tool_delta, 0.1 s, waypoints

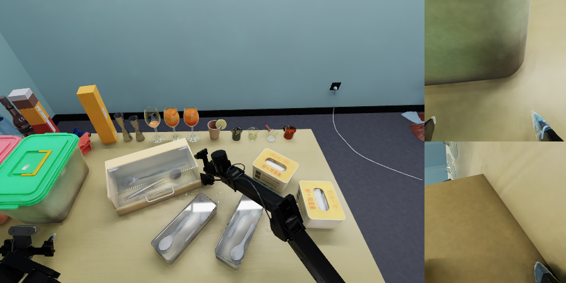R -93 801 645, -71 42 56, 18 88 -44, 88. L -660 817 327, -12 50 86, 98 20 2, 79. Camera 859, -2 71 71, 100 2 0

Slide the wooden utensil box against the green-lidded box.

R435507511499493497500 L500499500500502501499
